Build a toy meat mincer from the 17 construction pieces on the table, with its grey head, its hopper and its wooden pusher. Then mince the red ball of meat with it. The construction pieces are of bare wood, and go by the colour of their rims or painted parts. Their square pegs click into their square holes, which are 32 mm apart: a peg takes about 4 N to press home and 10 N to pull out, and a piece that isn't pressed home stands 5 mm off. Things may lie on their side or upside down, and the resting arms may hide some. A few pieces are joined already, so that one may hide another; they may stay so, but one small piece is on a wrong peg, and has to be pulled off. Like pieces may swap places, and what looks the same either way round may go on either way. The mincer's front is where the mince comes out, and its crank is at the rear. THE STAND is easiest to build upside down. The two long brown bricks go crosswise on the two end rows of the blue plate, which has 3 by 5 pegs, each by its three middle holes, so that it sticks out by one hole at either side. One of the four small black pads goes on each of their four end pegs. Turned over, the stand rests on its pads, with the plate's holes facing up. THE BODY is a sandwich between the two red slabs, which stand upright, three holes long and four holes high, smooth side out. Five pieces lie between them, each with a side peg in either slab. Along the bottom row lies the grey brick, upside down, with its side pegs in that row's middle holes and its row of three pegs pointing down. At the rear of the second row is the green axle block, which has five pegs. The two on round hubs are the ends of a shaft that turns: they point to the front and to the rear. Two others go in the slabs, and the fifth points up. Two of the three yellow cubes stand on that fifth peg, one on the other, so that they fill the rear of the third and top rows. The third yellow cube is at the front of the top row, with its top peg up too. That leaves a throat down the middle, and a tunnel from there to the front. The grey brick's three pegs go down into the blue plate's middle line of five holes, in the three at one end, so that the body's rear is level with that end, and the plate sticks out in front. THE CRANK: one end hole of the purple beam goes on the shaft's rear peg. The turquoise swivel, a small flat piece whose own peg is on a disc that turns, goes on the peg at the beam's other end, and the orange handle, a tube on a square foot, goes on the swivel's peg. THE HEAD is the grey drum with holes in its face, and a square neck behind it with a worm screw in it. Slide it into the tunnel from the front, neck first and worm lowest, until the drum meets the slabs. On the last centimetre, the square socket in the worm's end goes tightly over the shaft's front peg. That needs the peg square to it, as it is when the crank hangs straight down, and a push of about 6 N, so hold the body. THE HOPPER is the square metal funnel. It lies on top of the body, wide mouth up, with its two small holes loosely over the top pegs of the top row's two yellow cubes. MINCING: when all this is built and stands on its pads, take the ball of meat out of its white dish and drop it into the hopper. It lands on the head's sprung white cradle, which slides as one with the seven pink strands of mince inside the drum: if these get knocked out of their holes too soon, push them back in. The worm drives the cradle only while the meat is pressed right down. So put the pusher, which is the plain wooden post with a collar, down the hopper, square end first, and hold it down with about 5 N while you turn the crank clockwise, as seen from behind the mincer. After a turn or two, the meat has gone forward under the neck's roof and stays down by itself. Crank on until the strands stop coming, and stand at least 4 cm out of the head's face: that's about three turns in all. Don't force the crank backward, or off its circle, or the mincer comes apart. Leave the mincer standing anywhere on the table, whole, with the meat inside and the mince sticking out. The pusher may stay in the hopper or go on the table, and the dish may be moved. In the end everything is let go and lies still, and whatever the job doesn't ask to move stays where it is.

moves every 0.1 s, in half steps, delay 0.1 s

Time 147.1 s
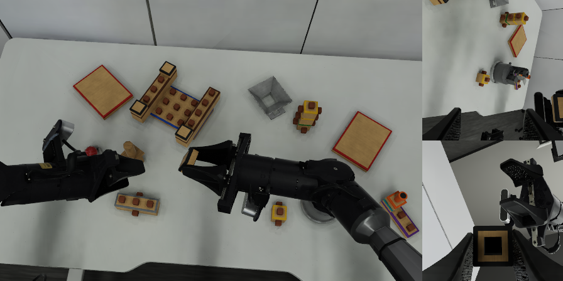C566 R491663310404518520475467409031 L471667311577558527556419516051

R501538492497496492490 L545472492484508475500
R498522502 L550468494481508472500
R499516506 L548470494484508473500
R499514506 L546478494486508479500
R499514506 L542488496491506485500
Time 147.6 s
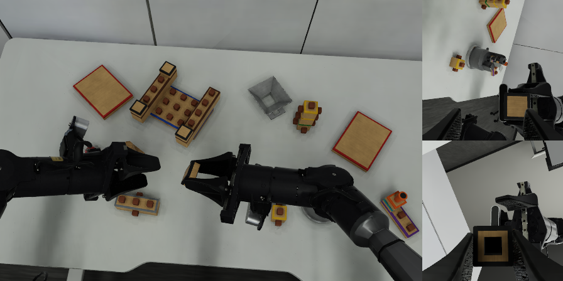C566 R491666308404520518476467409031 L477664310584549521545414522051

R499512506 L538494499493504489500
R498508504 L534494503495502490500
R500504504 L529496505495502492500
L526498504493502493500
L524498504495502494500
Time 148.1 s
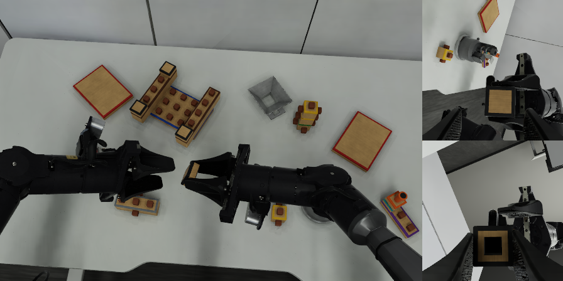C566 R491668309404521517476467409031 L484663309588545516541412524051

L524496504495500494500
L522496504497500494500
L516494503497500494500
L510494503
L508496501
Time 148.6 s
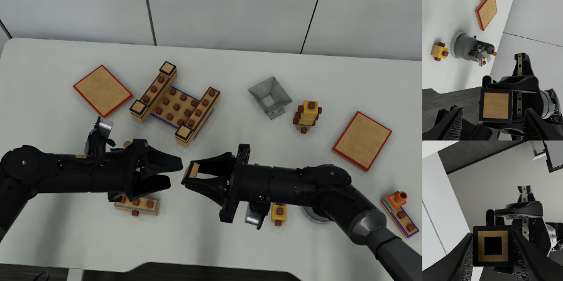C566 R491668309404521518476467409031 L486663310589544515539412525051

L508496501
L506496501
L506496501
L504496502
hold
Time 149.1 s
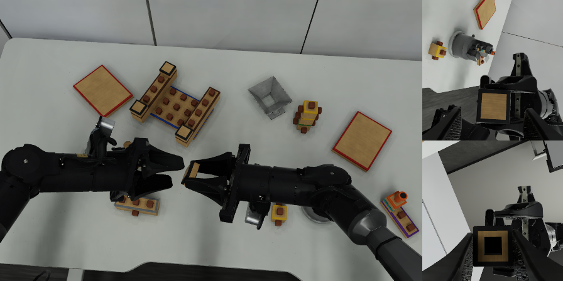C566 R491668309404521518476467409031 L487663310589543515539412526051

hold
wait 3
L510504499
L518508500
L520510502502500498500
L512508503
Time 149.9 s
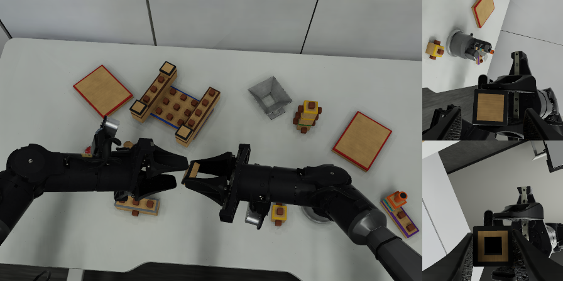C566 R491668309404521518476467409031 L489663310589543514538411525051

L510510501
L512514499
L514516499
L516516499
L512516497
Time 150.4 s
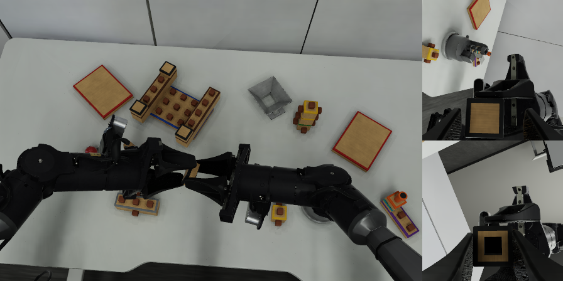C566 R491668309404521518476467409031 L492664311590541515537410524051

L506512497
L502512498
L498510496
L498510496
L498510496498500500460
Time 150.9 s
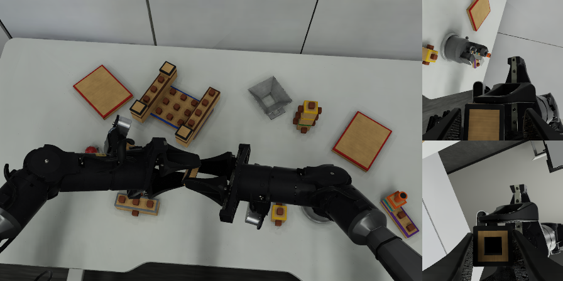C566 R491668309404521518476467409031 L494664311590541516537410524051

L498510496498500500460
L500506496498500500462
R498502496 L500500496498500498470
R498502496 L500500496498500498470
L500500496498500498470
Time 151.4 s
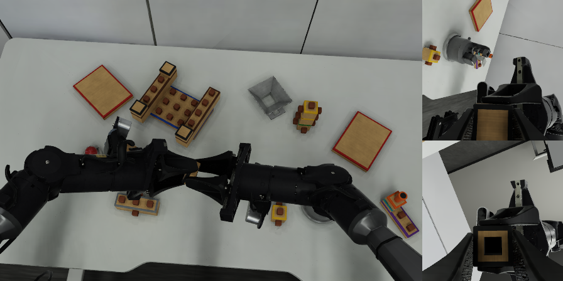C566 R491668309404521518476467409031 L493666311589542516537410524031

hold
hold
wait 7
R500500500500500500521
R500500500500500500521
R500500502500500500518
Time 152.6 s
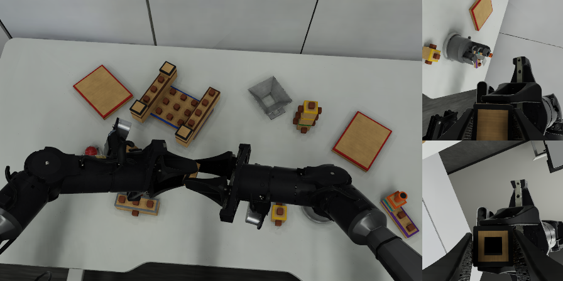C566 R491668309404521518476467409040 L493666311590541516537411526031

hold
L499500506
L498500504
L498500504
R524490498500502502500 L500500504
R550480494 L500502504
R558456501503512506500 L500502504
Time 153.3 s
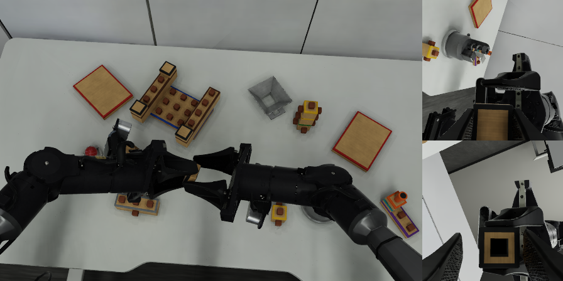C566 R493668310404521519475467409050 L493666311590541515536411526031

R555436505507518507500
R547428508509522509500
R546428518509528509540 L508506517507506509490
R549428528507534511540 L513514535514512519490
R545436528505532512535 L516518543514512521490
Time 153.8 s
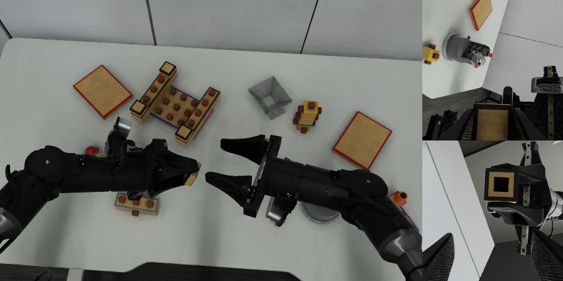C566 R503656312407515533464470411074 L494666312589543515539411523031

R549438532505534512516 L515526551516514525490
R554438537505536512506 L515530557516514527490
R549444534503532510500 L515526551514514523490
R554444537503534512500 L513530553516514525490
R560440539503536514500 L513534557516514527490
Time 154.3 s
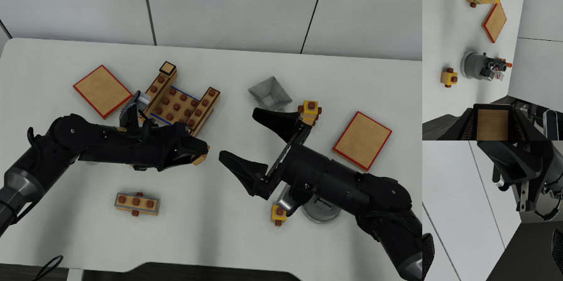C566 R512646320416509553447470421099 L497670323583555513554416508031

R553446533503532512500 L512532549514512523490
R559448535501532514500 L511536555514512525490
R568448538501536514500 L511540561516514527490
R559454533501530512500 L511534551514512523490
R565458532499532512500 L509540555514512525490
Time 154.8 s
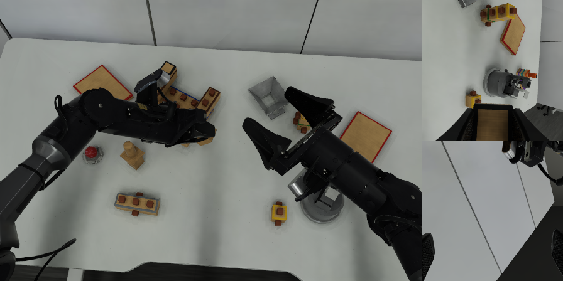C566 R524637329432503573431465437099 L500677336573567514569428491031

R569462534497536512500 L507544562516512527490
R561468529497530510500 L507538554512510523490
R567474528495532510500 L505542558514510525490
R573480530493534513500 L505544562516510527490
R564482524495530510500 L505538554514508523490
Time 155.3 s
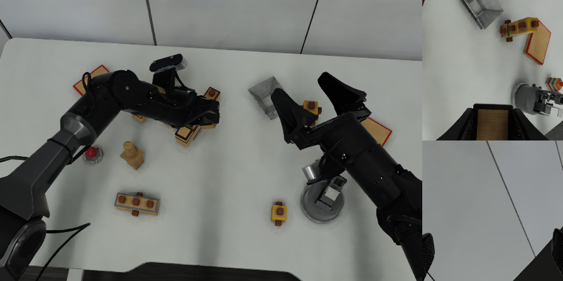C566 R535635335447503584422459452099 L502684346563576516577440479031

R567490526493532511500 L503542558516508525490
R571496528491532509500 L504546564518508526490
R564498522493528507500 L503540556516506523490
R566510524489530507500 L501544560516506525490
R569522526485532507500 L500546566518506524490
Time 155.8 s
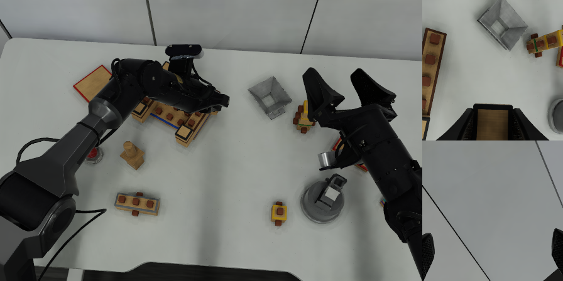C566 R548636341465508593416452473099 L503692358551583522584457466031

R560522523487528507500 L501538558516506523490
R560532525482526506500 L499540556516506523490
R560542525480526506500 L499540558518506524490
R556542525480524506500 L499538556518504522490
R558544517480526500500 L495544561520504526490
